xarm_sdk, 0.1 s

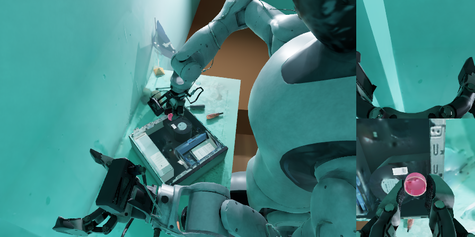R 357 -229 122, 20 17 -96, 61 -79 -1, 28. L 466 227 479, 98 -5 17, -6 -100 0, 121. Camera 266 355 857, 7 -61 -79, -99 -11 0
right.set_servo_cartesian([356.8, -229.1, 121.8, -179.4, -15.3, 37.2])
right.set_gripper_position(201)
left.set_servo_cartesian([466.3, 227.4, 478.7, -0.8, -80.2, 177.7])
left.set_gripper_position(850)

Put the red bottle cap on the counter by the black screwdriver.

right.set_servo_cartesian([349.0, -256.7, 123.4, -179.6, -15.3, 36.4])
right.set_gripper_position(0)
left.set_servo_cartesian([466.4, 227.2, 478.5, -0.4, -80.1, 177.2])
